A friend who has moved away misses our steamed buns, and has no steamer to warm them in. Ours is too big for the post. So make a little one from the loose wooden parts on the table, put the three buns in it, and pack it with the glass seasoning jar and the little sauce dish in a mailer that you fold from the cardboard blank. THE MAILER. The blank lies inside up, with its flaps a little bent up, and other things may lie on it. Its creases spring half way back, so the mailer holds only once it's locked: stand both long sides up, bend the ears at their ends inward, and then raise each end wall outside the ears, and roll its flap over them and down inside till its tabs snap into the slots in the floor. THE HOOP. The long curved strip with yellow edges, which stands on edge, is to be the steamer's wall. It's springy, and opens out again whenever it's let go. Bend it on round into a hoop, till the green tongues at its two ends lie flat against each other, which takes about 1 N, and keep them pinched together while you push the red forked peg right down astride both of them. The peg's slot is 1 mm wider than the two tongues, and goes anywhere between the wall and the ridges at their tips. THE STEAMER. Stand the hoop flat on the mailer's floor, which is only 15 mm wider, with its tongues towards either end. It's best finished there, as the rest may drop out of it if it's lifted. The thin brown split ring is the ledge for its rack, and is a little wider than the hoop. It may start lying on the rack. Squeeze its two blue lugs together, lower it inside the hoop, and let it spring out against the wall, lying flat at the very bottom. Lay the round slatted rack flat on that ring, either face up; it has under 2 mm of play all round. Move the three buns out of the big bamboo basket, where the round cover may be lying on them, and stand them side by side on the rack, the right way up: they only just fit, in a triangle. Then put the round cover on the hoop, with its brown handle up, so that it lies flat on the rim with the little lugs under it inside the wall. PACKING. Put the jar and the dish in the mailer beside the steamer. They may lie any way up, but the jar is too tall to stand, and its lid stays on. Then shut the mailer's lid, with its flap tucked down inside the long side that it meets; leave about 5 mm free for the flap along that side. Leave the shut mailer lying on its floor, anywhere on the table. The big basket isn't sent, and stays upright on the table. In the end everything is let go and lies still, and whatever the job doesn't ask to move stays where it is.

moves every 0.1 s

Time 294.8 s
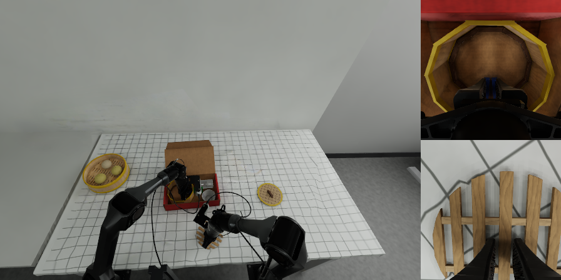C546 R504725319489599507546499589015 L465725369511599498491503600024

R501502500 L501504500500500500519
R501502500 L500504499
R501502500 L500504499
R501502500 L500504499
R501502500 L500503499
R501502500 L501503500
R501502500 L501503500
R501502500 L501496500
R501502500 L501489500
R501502500 L500468499
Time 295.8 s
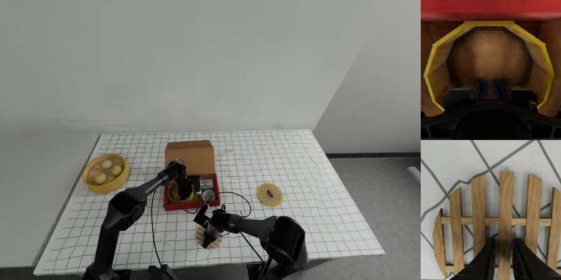C546 R504725319489599507546499589015 L465725369511599498491503600035

R501502500 L500446499
R501502500 L486431501504493497500
R501502500 L472425503508487494500
R501502500 L448445507506478496500
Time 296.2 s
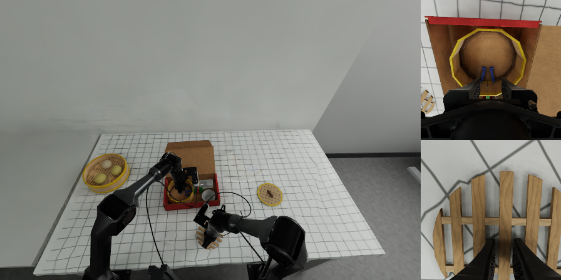C546 R504725319489599507546499589015 L461705369514599505484498599035

R501502500 L428468510502472498500
R501502500 L417486511499467499519
R501502500 L415492511498465499519
R501502500 L417492512500463499527
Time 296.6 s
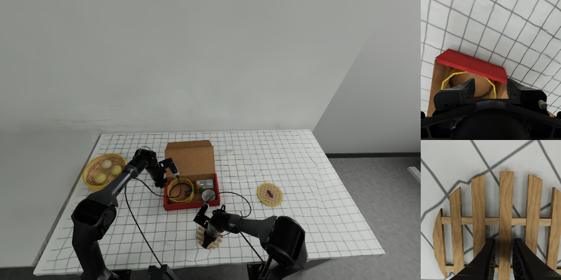C546 R504725319489599507546499589015 L435701370512599508450499586058

R501502500 L418491513502462498519
R501502500 L419491513503461498509
R501502500 L418491513504461498500
R501502500 L418490513505461498500
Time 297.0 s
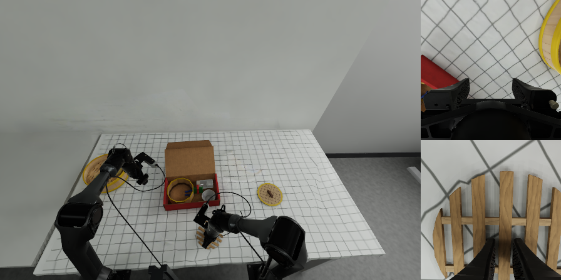C546 R504725319489599507546499589015 L409700372509599514418499557071

R501502500 L418490513506462498500
R501502500 L417490513507463498500
R501502500 L417489513508464498500
R501502500 L417489515508465499500
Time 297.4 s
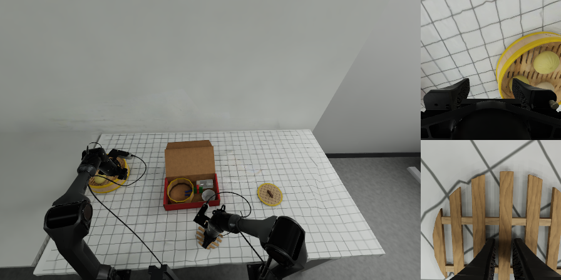C546 R504725319489599507546499589015 L384699374502598522402498519071

R501502500 L417491515509466499500
R501502500 L423499516507470499500
R501502500 L429507516506474499500
R501502500 L452518515502482499500
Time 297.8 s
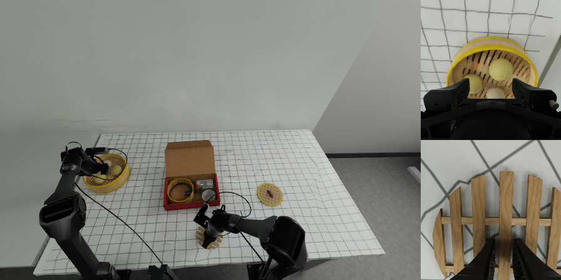C546 R504725319489599507546499589015 L361701378495596527401499486071

R501502500 L472525514499489498500
R501502500 L488517510499495499500
R501502500 L495505506
R501502500 L497496504
